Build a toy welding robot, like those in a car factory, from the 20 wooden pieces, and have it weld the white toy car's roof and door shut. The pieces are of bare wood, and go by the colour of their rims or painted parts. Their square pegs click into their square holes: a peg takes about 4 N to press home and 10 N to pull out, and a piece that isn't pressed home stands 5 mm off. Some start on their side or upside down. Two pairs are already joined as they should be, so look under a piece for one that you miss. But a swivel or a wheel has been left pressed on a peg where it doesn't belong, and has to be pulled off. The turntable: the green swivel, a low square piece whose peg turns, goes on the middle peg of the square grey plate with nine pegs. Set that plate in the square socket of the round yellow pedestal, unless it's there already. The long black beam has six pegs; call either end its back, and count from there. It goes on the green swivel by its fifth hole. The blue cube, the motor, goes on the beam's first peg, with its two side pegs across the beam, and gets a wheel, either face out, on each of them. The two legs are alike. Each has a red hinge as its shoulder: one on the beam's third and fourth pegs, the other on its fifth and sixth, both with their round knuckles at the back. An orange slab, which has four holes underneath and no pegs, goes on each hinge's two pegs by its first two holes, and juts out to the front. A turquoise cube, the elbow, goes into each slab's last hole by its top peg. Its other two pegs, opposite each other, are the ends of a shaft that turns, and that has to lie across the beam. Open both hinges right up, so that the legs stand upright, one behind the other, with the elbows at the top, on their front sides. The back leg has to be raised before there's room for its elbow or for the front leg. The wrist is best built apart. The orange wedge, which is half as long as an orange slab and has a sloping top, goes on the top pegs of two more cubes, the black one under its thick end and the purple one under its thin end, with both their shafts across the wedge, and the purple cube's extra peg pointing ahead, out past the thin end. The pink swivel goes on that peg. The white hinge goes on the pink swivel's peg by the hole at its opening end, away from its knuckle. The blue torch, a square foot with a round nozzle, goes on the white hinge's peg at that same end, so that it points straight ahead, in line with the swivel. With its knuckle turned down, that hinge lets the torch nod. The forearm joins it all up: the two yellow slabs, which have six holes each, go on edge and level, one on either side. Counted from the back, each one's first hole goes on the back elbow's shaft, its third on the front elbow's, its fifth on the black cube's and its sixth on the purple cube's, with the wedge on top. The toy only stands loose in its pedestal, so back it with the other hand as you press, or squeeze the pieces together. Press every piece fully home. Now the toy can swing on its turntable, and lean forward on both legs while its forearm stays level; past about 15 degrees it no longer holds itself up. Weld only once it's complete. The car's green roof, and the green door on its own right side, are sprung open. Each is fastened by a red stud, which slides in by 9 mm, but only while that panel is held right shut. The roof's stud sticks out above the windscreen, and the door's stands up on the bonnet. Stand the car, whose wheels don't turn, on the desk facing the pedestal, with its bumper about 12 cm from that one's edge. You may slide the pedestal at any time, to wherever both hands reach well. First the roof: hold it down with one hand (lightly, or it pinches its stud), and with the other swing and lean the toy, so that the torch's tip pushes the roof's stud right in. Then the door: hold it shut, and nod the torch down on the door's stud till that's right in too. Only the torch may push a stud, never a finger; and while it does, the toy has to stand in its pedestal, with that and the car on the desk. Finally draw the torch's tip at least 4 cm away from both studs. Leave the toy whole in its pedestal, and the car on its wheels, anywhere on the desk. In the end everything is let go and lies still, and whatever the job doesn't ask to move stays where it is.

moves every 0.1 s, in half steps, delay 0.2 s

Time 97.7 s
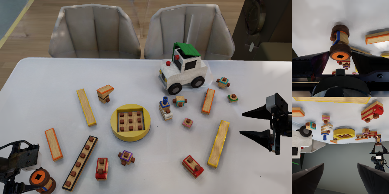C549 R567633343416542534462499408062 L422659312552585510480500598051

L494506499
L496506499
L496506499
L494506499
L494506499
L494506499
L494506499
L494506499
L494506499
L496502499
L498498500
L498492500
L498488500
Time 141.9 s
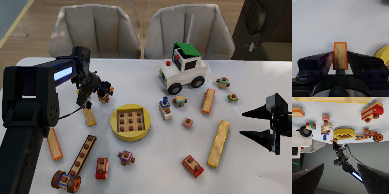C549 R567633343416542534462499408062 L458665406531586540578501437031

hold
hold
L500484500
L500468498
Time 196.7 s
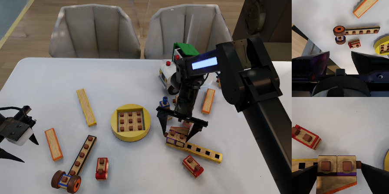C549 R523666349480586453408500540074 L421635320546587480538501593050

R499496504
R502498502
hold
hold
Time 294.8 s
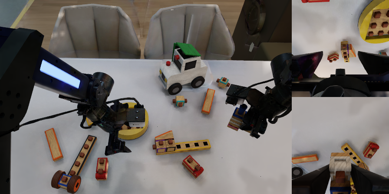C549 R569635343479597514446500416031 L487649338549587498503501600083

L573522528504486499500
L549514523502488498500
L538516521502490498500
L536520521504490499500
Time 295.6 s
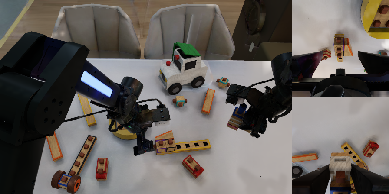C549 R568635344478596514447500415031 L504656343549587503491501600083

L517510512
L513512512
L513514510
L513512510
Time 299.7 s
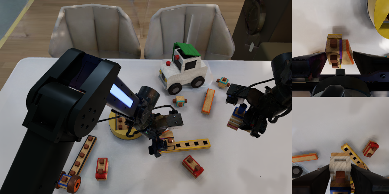C549 R568635344478596514447500415031 L514666346549587506488500599058

L497470494474470501490
L497468496474466501490
L498462498474464501490
L498460498474464501490
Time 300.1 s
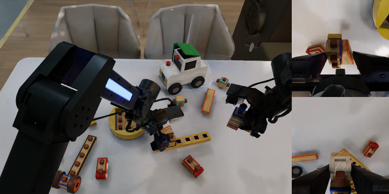C549 R568635344478596514447500415031 L513661345547588503473511596058

L494460497474464501490
L494464497476464501490
L494466497476464501490
L494464497475464503490
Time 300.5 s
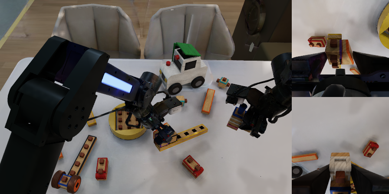C549 R568635344478596514447500415031 L513655345545589499455524586058

L492460497475462503490
L492460497475462503490
L492462499475462503490
L490466497475464505490
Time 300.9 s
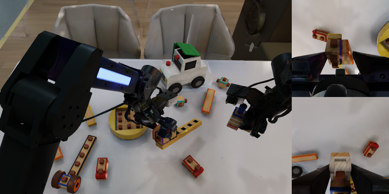C549 R568635344478596514447500415031 L512649344543590495434535566058

L491466495475464505490
R486494498 L491464495475462505490
R474488499502496500490 L489462494477462505490
R464480497505484505490 L489462494477462505490
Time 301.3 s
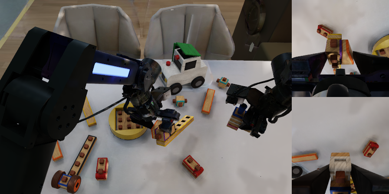C549 R568635344478596514447500415031 L511645343541591491421540546057

R462480495509474509490 L491464495477464505490
R454476494511464512490 L489466494477464505490
R446472495512460514490 L487464492477462505490
R446470495512458514490 L487464492477462507490
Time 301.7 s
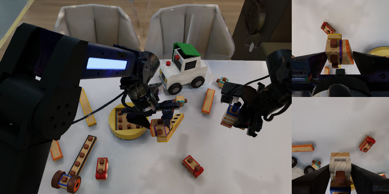C549 R563632344474595515454502411031 L509639342539591488411541521057

R450470497514458514490 L489464492477462507490
R452470496514458514490 L487466490477462507490
R450470495512458514490 L485466490477462507490
R448468495512458514490 L485466490477462507490
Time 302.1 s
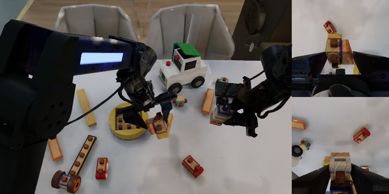C549 R552626343460591514481507402031 L506634341537591484407536490057

R448468495514458514490 L483466490477464509490
R450470493514458514490 L483466488477464509490
R450470493512458514490 L482468487477462509490
R449472491512460514490 L482470485478462511490
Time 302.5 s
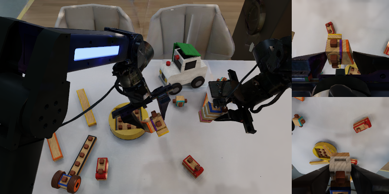C549 R543621342450586510506515401031 L504629340536591479411527465057

R447474489510460513490 L480470485478462511490
R449474489510458513490 L476470485478462511490
R451472491512458514490 L474472484478462513490
R451474489512458514490 L476474485476462513490
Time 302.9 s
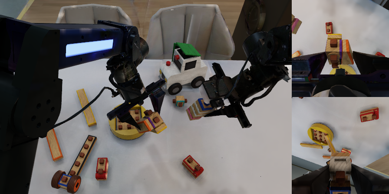C549 R534615342441581503529525408031 L501625338535591476420515442057

R451476487510460513490 L476478483476464513490
R449476487510460513490 L474480480478464513490
R447476487510460513490 L473482478478462515490
R447476487510458515490 L471486476476462515490
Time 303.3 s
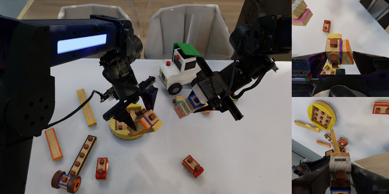C549 R525610341435576494549536421031 L497622336533590472435500424057

R451480487508458513490 L467492473476462517490
R452482485508460513490 L469496474476464517490
R448484483508460513490 L473498476478464517490
R452490483508462513490 L475504476480470513490
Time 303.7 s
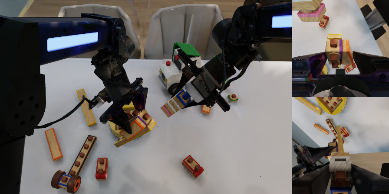C549 R515606341432571483564547440031 L492621333532589468455485412057

R457496486507466511490 L477506477484476512490
R475500489503478506490 L486502482491486509490
R481506489500490502490 L497494490495494505490
R483512492 L503490492
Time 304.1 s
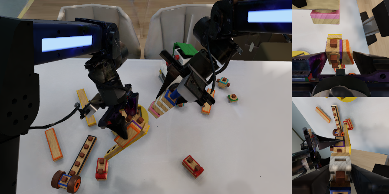C549 R507604339432568472572556459031 L489623330532588464472473408057

R481516493 L503488490
R485516494 L503488492
R491510493 L499490494
R493512493494502499490 L497490492
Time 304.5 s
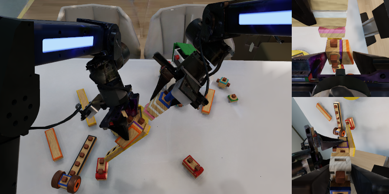C549 R503605339432567471573557462031 L490622330531588465474472408057

R493514493 L495492491
R491516493 L495492491
R489516492 L495492491
R493512493 L495492491
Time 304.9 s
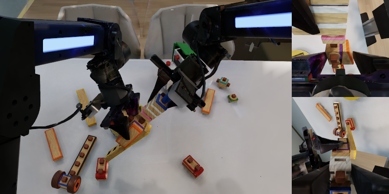C549 R502607339432567471573557462031 L490622330531588465474472408057

R497506494 L497494494
R499504494 L496496497
R499504494 L498498498
R499504494
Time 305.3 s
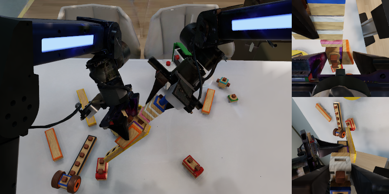C549 R501608339432567471572557462031 L489621329531588464474471408057

R499504494
R499502494
R501502496
hold
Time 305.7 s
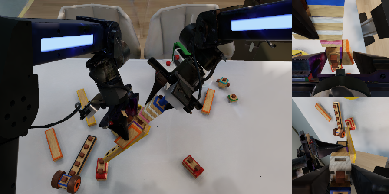C549 R501608338432567471572557461031 L489621329531588464474471408057

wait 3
R498504498500498500490
R497508496498496502490
R499506496
hold
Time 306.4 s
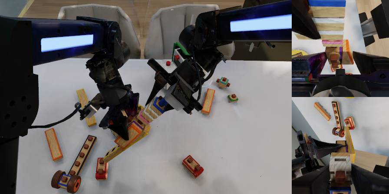C549 R501609338432567470573556460031 L489621329530588464474471408057

hold
hold
hold
hold
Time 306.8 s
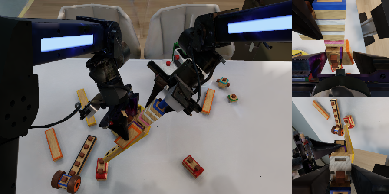C549 R500610337432566468573556460031 L489621329530588464474471408057

hold
hold
hold
R500500502
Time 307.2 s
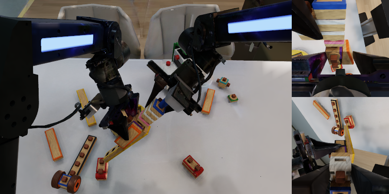C549 R500610337432566468573556461031 L489621329530588464474471408057

R499502504502500502490
R499504506
R499506506
R499508504
R499506504
R497506504
R496508501
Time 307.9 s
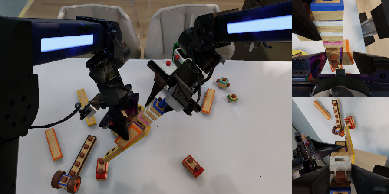C549 R500610338431566468572557461031 L489621329530588464474471408057

R494508501
R494508499
R494508499
R496506499
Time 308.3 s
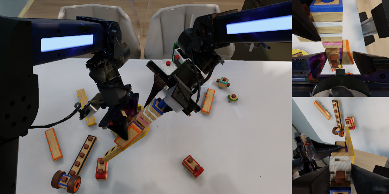C549 R500611338431565468572557462031 L489621329530588464474471408057

R498504500
R498504502
R498504502
hold
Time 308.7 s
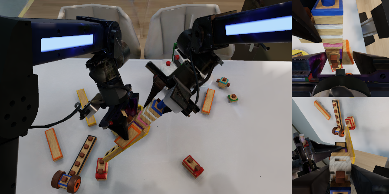C549 R499611338431565468572557462031 L489621329530588464474471408057

hold
hold
R498506502 L506498501501500496490
R498508502502500498490 L512494502501500494490
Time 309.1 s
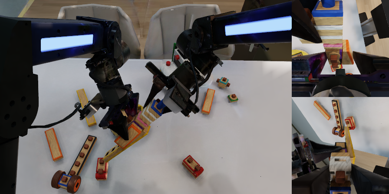C549 R499611338431565468572557461031 L489621329530588464474471408057

R498510502 L516492502501500492490
R496512501 L520488503502498488490
R496514503504500497490 L526484501500498486490
R496516503504500497490 L530482502500498484490
R497512504 L530482502500498484490
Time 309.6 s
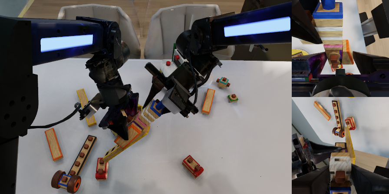C549 R499612338431565469572557461031 L489621329530588464474471408057

R500510502 L528482502500500484490
R500510502504498497490 L528482500500500484490
R500510502504498497490 L530482500500500484490
R502510502504498497490 L530482500500500484490
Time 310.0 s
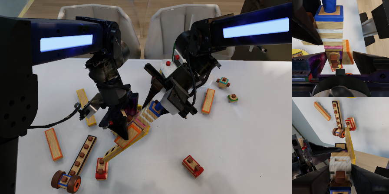C549 R498612338431565469572557461031 L489621329531588464475471408057

R502510502504498497490 L530482500500500484490
R502510502504498497490 L528482500500500484490
R502510502504498497490 L528482500500500484490
R502510502504498497490 L528484500500500484490
R500510502504498497490 L526484499500500486490
R500510502504498497490 L526484499500500486490
R500510502504498497490 L526484499500498486490
R500512502504498497490 L524486499500498486490
R500512502504498497490 L524486499498498486490
R500512502504498497490 L526486499498498486490
R500512502504498497490 L525486497498498486490
R500512502504498497490 L525486497498498486490
R500512502504498497490 L527486498498498486490
R500512502504498497490 L525486497498498486490
R500512502504498497490 L525486497498498486490
R500506500503498496490 L525486497498498486490
R500498498500498498490 L525488497498498488490
R500500498500498498521 L524488499500498488490
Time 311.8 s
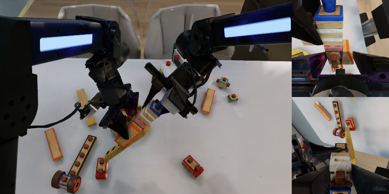C549 R498612338431565470572558460031 L489621329531588464474472408057

R498502498502498500520 L520488499499498490490
R496502497502498500516 L514492502501500494490
R492498501 L496508499
R490496501503498504500 L494510499
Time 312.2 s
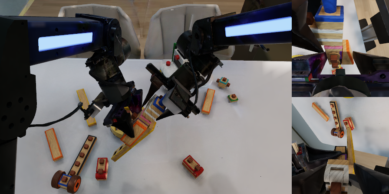C549 R500612338432567469573555459048 L493618329538586465474473407057

R488496500503498504500 L494510499
R488496500503498504500 L494510497
R488494500503498504500 L486514496499502508490
R490494501503498504500 L480518497498502512490
R490494501501498504500 L474524497498502516490
R490494501501498504500 L466528495500504518490
R501482506501498506500 L468526496500504518490
R515470512501498506500 L468526496500504518490
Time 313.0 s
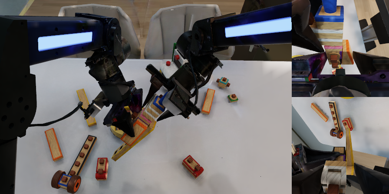C549 R500613337433567469573555460049 L493618329538585465474473407057

R532460518501498506500 L468524496500502518490
R546458520 L466526495499502520490
R558476522494508499500 L458528498499500524490
R568498521489516494500 L447532501500500528490
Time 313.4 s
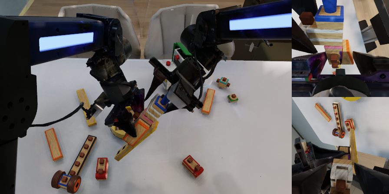C549 R502608341431566470572558463049 L495617329540584464472474408057

R570514523483528492500 L449530503501500526490
R564520523479536489500 L457524504501500522490
R563524525477542489500 L469516504502502518490
R565524529479544489500 L477512503502502514490
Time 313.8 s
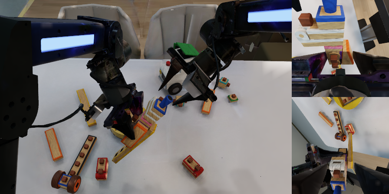C549 R512607347428565476567557452050 L493619328537585463473472408057

R564524531481544489500 L473518502503502508490
R561526528481544489500 L467524506
R561526528479544489500 L449526519509506507490
R565530529479544489500 L435524534515512512490
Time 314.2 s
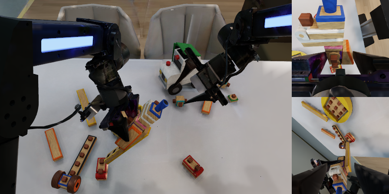C549 R521612353426566488554549431050 L489622328532587463474470408057

R548522517485528490500 L452518526513512512490
R545522514485526490500 L452516530513514512490
R547526514483528490500 L446514539517516512490
R552528515483530490500 L440516540518516515490
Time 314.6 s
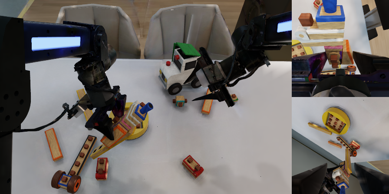C549 R528615358426567499539542418050 L479626332526591466472474408057

R552532515483532490500 L434518544520518517490
R554534517481538489500 L435520548522520517490
R545528512483530490500 L450514540516516514490
R550530517483532490500 L448514541518516515490
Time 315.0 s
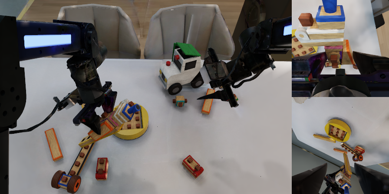C549 R533618362428569506527536411050 L470628337518594472466479408057

R558536520481536489500 L439518546520518517490
R552530515485530492500 L453514538516516514490
R545528510485528492500 L449518538516516516490
R545528512483532492500 L442520545520518517490
